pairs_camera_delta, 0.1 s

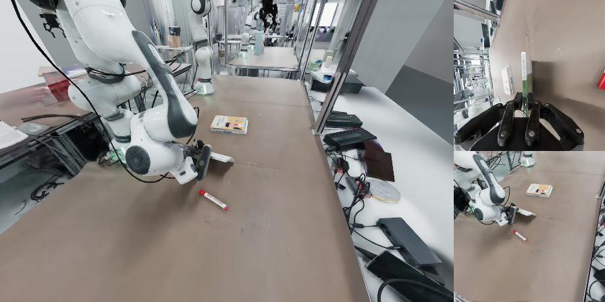R -103 17 714, 29 -1 96, -24 97 8, 10. Camera 580, 0 -77 -64

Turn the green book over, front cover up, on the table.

position x=+7 y=+2 z=+0 rotation rx=+0.5 ry=+1.7 rz=+0.2 grip=-10
